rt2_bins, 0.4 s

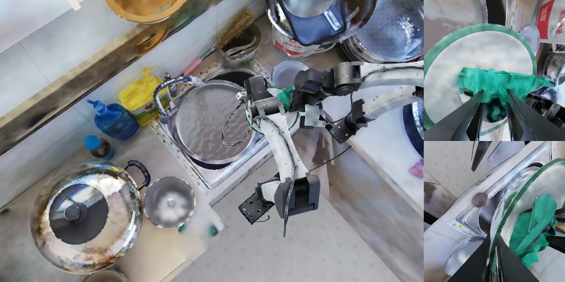R 174 -22 151, 19 34 -92, 52 76 39, 7. L 217 54 173, 6 -47 -88, 7 -88 48, 36. Camera 47 451 1167, 21 -17 -96, -63 -77 0

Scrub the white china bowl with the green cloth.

0 128 128 128 128 128 128 255 153 103 132 129 127 130 255
